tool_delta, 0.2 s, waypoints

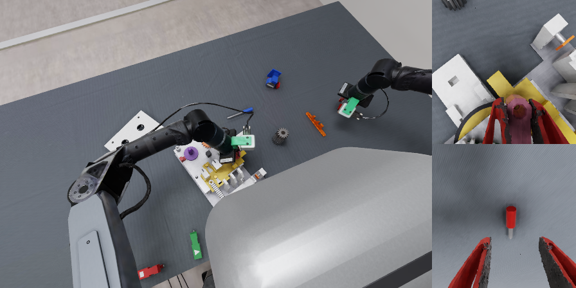R 517 710 467, 14 96 22, -85 0 53, 37. L 73 676 240, 51 86 -2, -5 0 -100, 18. Camera 773, 0 93 38, 100 0 0

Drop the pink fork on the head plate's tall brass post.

R500500500500500500501 L498501503500500500482
